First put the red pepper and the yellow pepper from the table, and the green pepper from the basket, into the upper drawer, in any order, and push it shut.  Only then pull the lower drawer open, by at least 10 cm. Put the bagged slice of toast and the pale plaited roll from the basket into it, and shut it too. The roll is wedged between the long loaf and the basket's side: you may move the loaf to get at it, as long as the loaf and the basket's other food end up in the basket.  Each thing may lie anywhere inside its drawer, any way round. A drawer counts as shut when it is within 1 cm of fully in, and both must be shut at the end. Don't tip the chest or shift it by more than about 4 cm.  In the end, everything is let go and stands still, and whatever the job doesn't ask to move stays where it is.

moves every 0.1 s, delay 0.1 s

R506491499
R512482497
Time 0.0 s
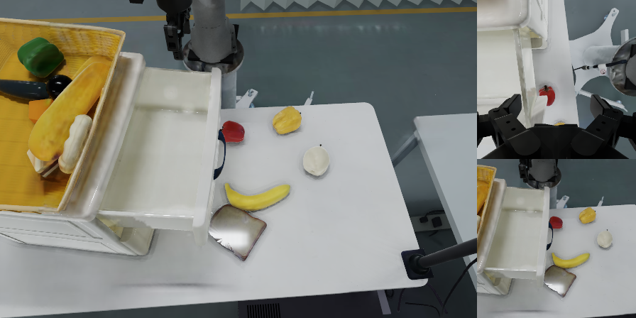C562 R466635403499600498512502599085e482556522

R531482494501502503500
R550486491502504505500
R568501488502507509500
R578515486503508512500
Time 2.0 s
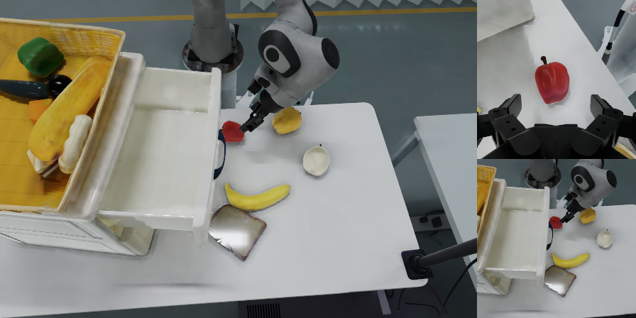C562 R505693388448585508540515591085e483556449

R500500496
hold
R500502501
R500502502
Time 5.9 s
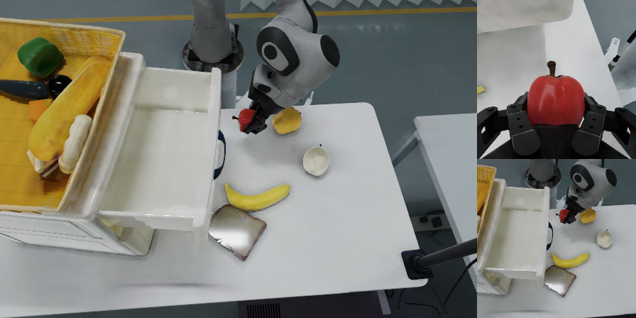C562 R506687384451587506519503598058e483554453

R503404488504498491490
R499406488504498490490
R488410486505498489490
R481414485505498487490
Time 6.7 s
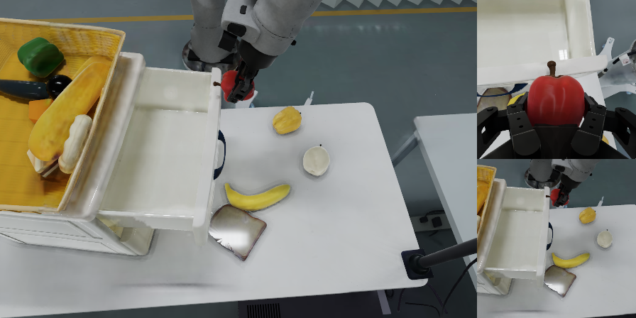C562 R493636371465593508518499598058e486548479

R432477488505497485490
R433487490505497485490
R447497492504497486490
R461506491503496487490
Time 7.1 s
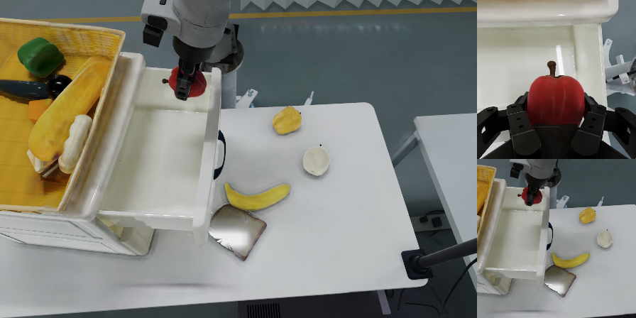C562 R467628367474596511518494598058e483547478

R488521492502496489490
R508532493502496489490
R523553499502496489490
R528569506502496489490
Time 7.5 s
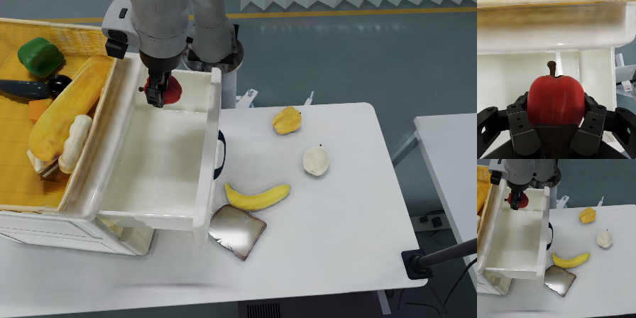C562 R457634365480597512517491598058e480548475

R525579511502496491490
R520581514501497493490
R515567513501498495490
R510553511500499496490
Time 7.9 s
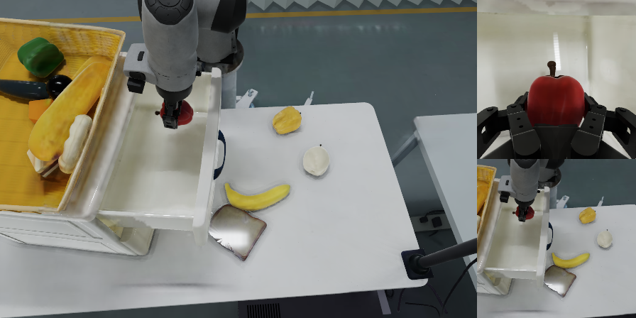C562 R461657367485598513513489599058e478548470

R507538507
R503530504
R502518502
R502509501
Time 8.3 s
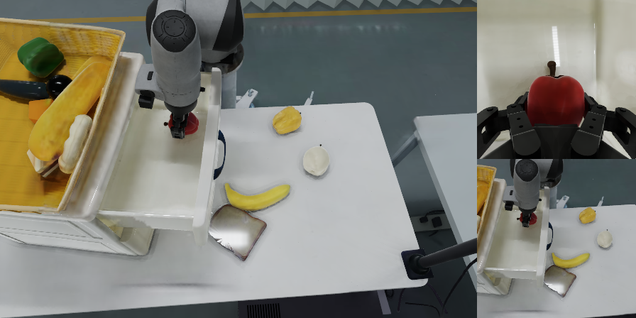C562 R462670369488598513513489599058e476549466

R502503500500500500527
R502503501500500500527
R502503501500500500527
R502503501500500500520
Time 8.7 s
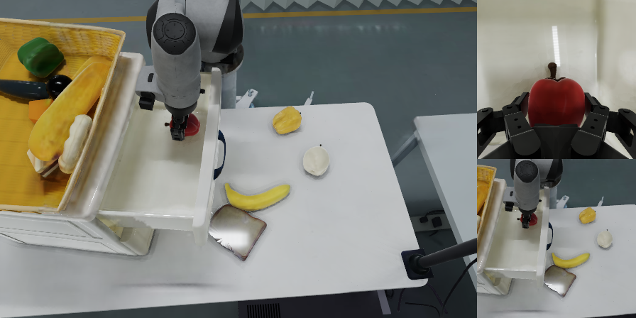C562 R462671369488598512513489599071e475549465

R502502500500500500508
R502501500
R502500499
R502500499
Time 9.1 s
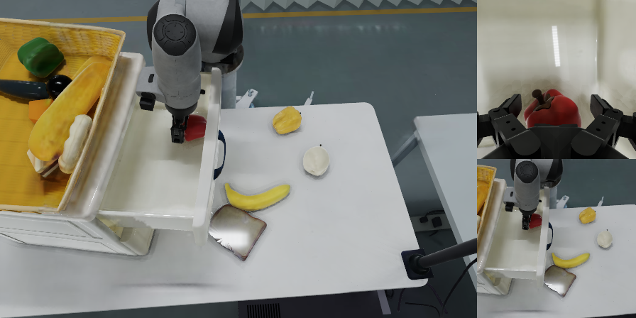C562 R462672370488598513513489599085e475549465

hold
hold
hold
hold
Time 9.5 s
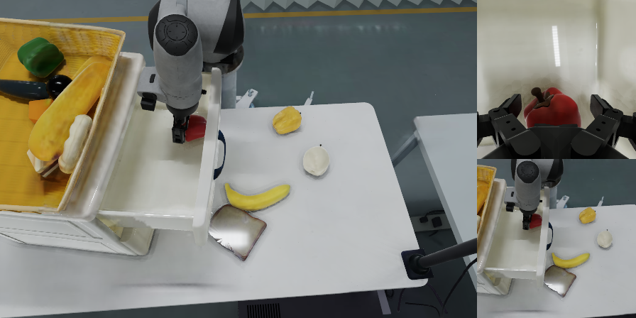C562 R463672369488598512513489599085e475549465

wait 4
R502481498
R505462495
R510436494500498499500
R516415496500495498500
R528407503500491496500
R539409511500487494500
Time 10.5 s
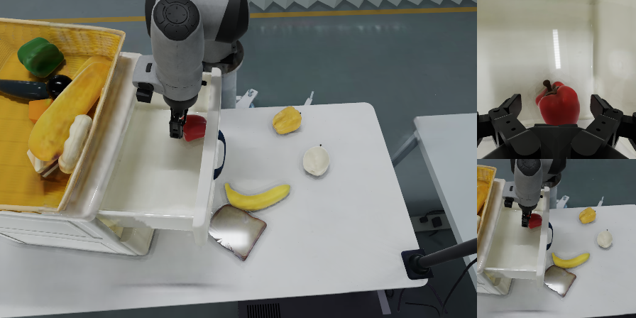C562 R464658366486598512512489599085e477549469

R552430523500484493500
R561451531500482492500
R572481538500479491500
R579503543500477491500
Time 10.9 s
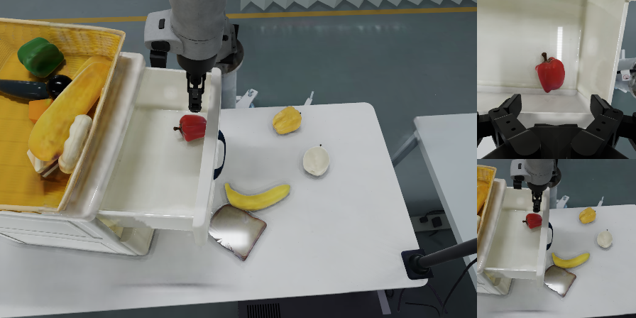C562 R477637369487599509498491600085e482547480

R579524546500475491500
R577536546499474492500
R572545544498474492500
R568549543498474492500
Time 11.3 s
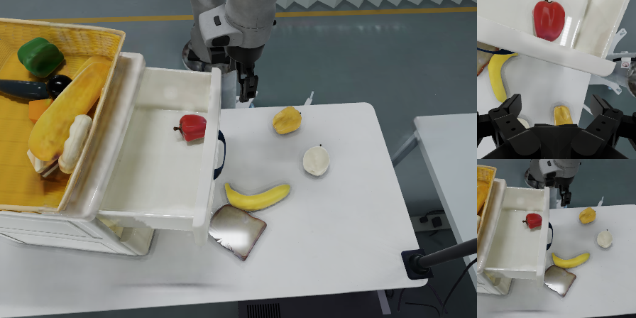C562 R502643378491599507474491596085e485547487

R563553541497475492500
R559554540497477493500
R555558538498479494500
R554563536499481494500
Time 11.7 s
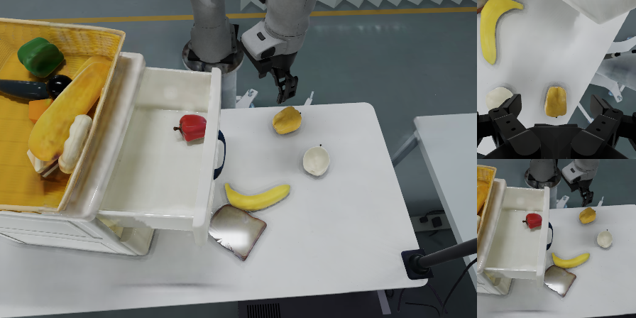C562 R520657387495600502453496588085e486548490

R548569531500485494500
R543574527502489495500
R528566518503494496500
R517556511503498498500
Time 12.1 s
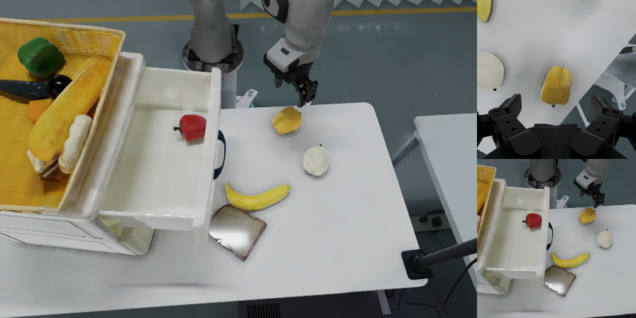C562 R537679397498600497438501578085e488548481

R508535503503500498500
R502518500
R499505497
R497498494
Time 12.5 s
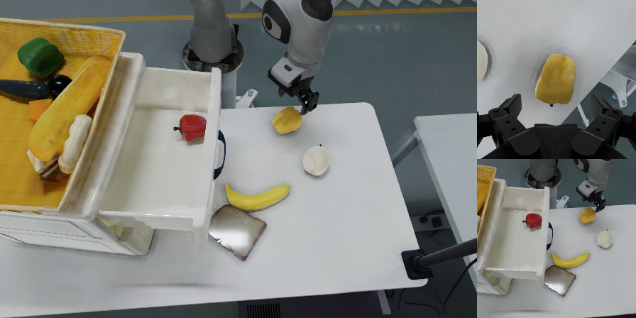C562 R541691400500600501436500577085e489550469

R497496494
R497496494
R496497496
R497498498
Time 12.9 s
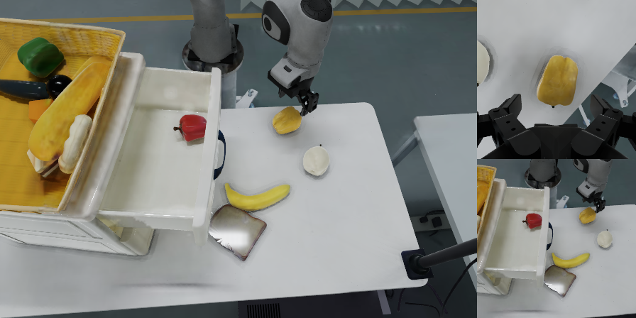C562 R541690399501600500437500578085e489550468

R498498500
R499498501
R500499502
R499499501
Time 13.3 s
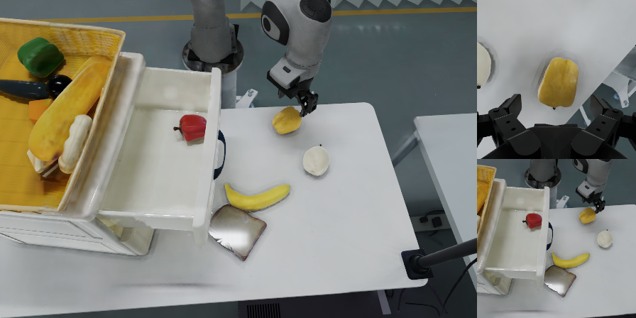C562 R540690399501600500437500578085e489550468

R499499501
R498499501
R498498500
R499498500
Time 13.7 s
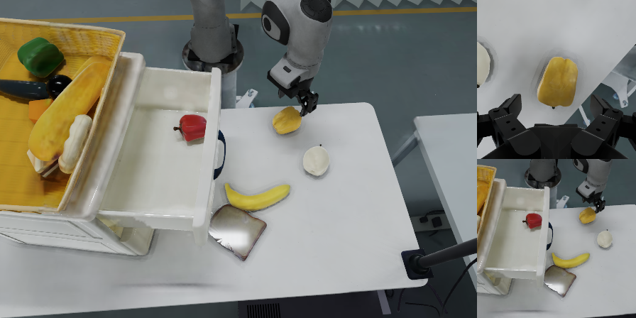C562 R540690399500600500437500578085e489550468

hold
hold
hold
hold
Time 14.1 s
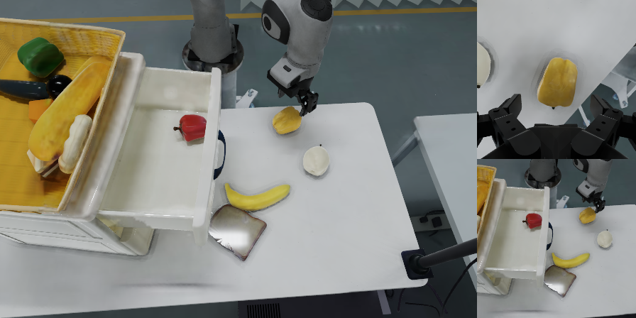C562 R540690399500600500437500578085e489550468

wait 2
R500519503500508500500
R501537505500516500500
R502552506500516499500
R505564508502513497500
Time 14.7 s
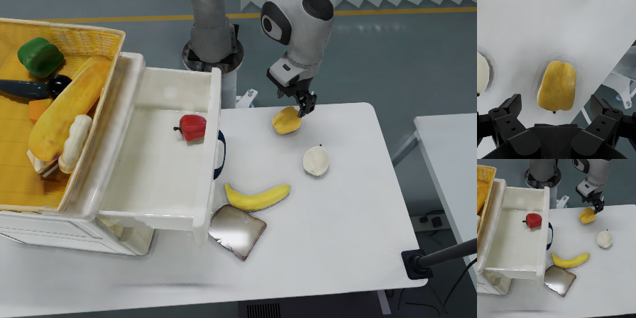C562 R539692398497600497443500582085e489550466

R508564508504508496500
R510560507505505496500
R511543505504503496500
R512527501502502497500
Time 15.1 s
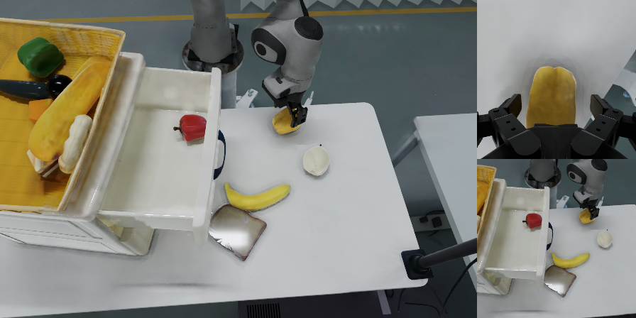C562 R537707400497600498450500587085e488555451

R512515499501501498460
R511508498500501498460
R510506499500500498460
R508507501500501498460
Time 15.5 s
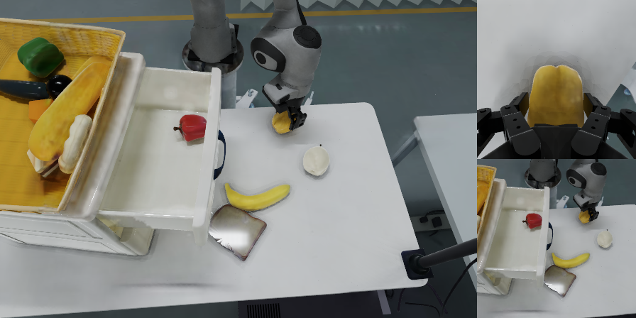C562 R539711400499600499451500587064e489558446

R506508502501501499460
R504509503501501499460
R504508502501500499460
R504508503
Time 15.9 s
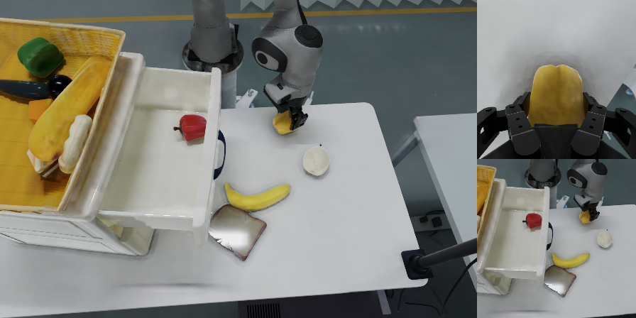C562 R539710400499600499451500587060e490558446

R503490503
R503472503
R499446500
R491422494501501500490
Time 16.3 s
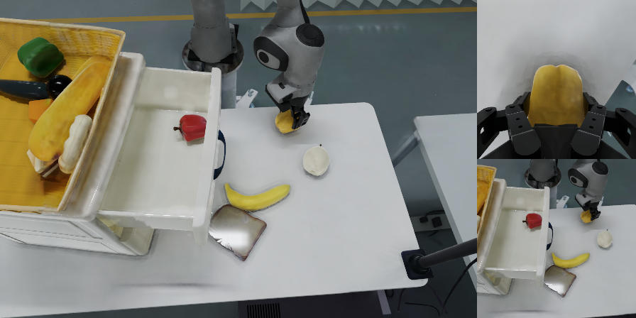C562 R542708400501600500452500588060e489556449

R477406486499502503490
R468401482497504504490
R461404481497506504490
R459410481498508503490
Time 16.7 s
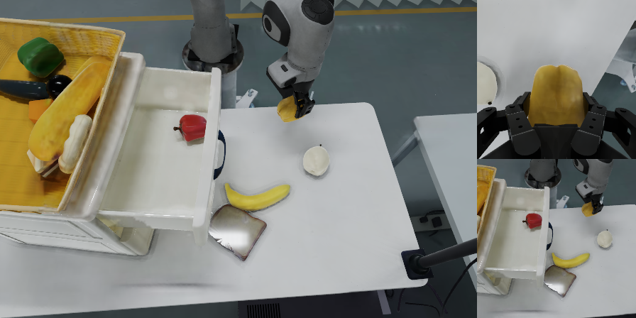C562 R539684395499600501456499590060e488549470

R456418479499509502490
R454424476501510501490
R451431475502510500490
R449435474502511500490
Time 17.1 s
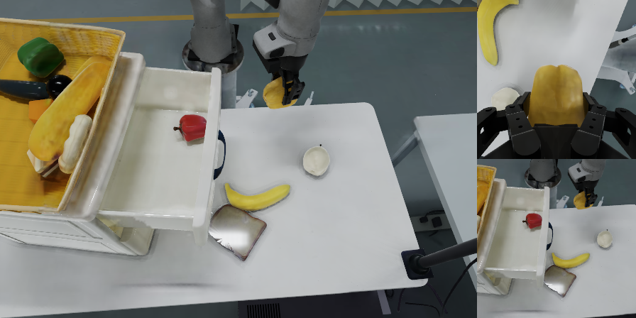C562 R525659387494600499467499594060e488548488

R445441474501511500490
R440445474501511501490
R434450474501510502490
R430454474501510503490
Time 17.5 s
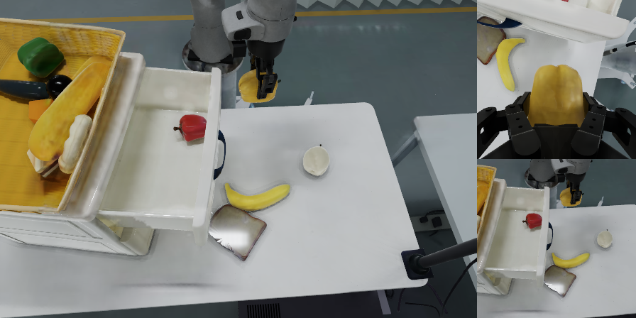C562 R508641377493600500482499598060e487548491

R428460474501509503490
R428466472501509503490
R429476467502509502490
R430484462502508501490
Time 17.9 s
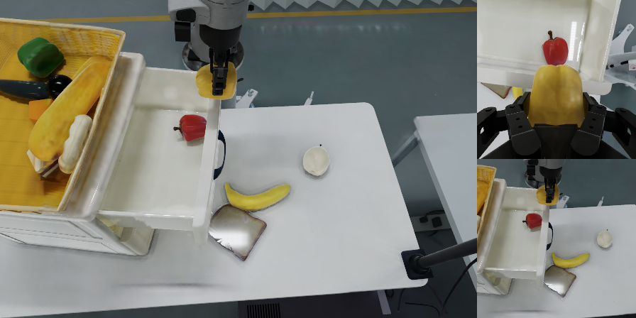C562 R487629370489599499495501600060e486548489

R441498458503507500490
R452508455503505500490
R472528455503504500490
R488544454502504500490
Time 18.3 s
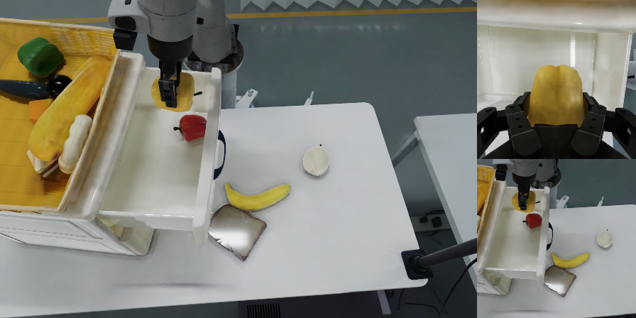C562 R464626358486599500506501600060e480548477

R500563461501504500490
R505577469501504500490
R505580480
R504579490
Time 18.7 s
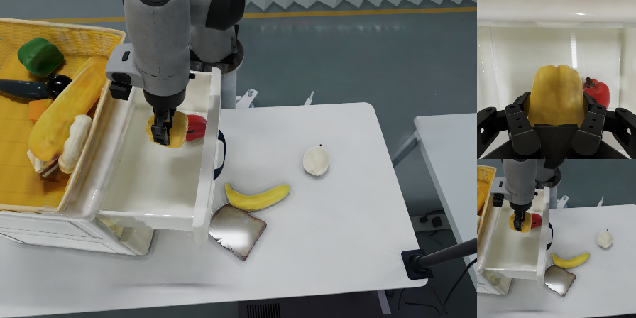C562 R460645346485599501512501599060e474550462

R502565498
R500550502
R499536504
R498528504
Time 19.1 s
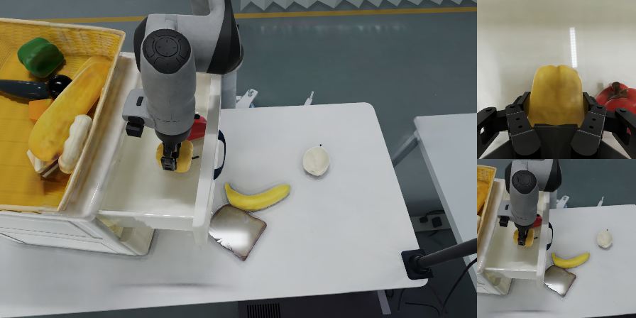C562 R460666344486599502513499599060e470554451

R500516504
R501508503
R502505504500499500525
R502506504500499499525
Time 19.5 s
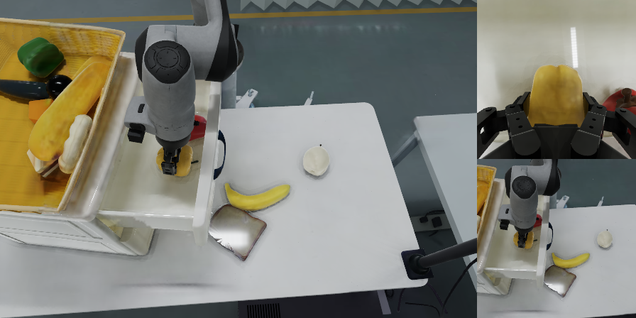C562 R459670344486599502513500599060e469555450

R502505504500499499525
R502505504500499499518
R502503503500499500506
R502500502
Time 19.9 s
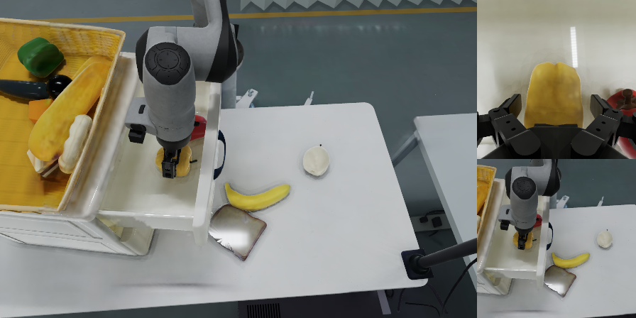C562 R459672344486599502513500599085e469555449

R501499501
R501498500
R500498500
R500498501
R500498501
R500498501
R500498501
R500498501
R500498501
R500498501
R500498501
R500498501
hold
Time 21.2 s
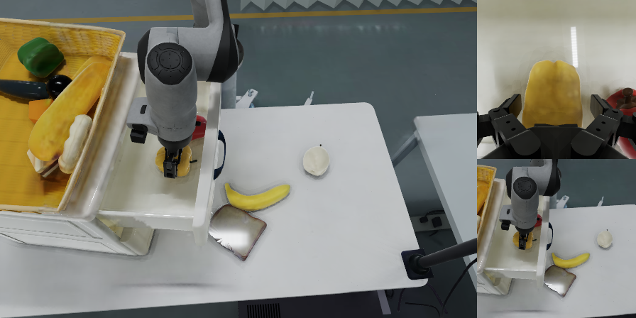C562 R460672344486599502512500599085e469555449

hold
hold
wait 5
R502480500
R505462500
